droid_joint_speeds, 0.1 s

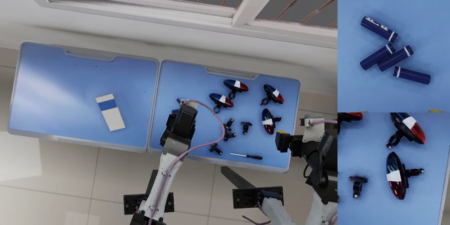R joints -12 77 98 -82 -5 -10, 279 -276 305, 48 -2 -87, -2 -100 1, 94. L joints -24 94 78 -52 0 -1, 344 77 140, 33 -14 -93, -38 -92 1, 34. Camera 333 132 1217, 4 -1 -100, -5 -100 0

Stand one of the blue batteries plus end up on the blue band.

[0.00, 0.00, 0.00, 0.00, 0.00, 0.00, 0.00, -0.03, 0.07, 0.01, 0.04, 0.02, 0.04, 0.64]
